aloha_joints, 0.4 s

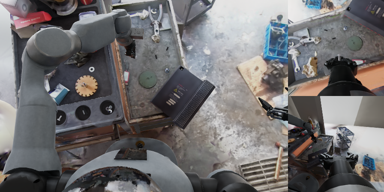R joints -143 48 111 121 54 -30 -49, 302 -471 180, 77 29 -57, 36 -93 2, 102. L joints 162 81 -78 -50 -54 20 49, 580 33 -139, -1 -17 -99, -100 9 0, 12. Camera 101 -27 868, 25 1 -97, 2 -100 0
[2.831, 1.413, -1.357, -0.868, -0.940, 0.343, 0.856, 0.12, -2.489, 0.841, 1.939, 2.110, 0.940, -0.532, -0.850, 1.00]

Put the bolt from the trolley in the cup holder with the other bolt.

[2.620, 1.307, -1.385, -1.104, -0.981, 0.479, 0.886, 0.00, -2.489, 0.841, 1.939, 2.110, 0.940, -0.532, -0.850, 1.00]
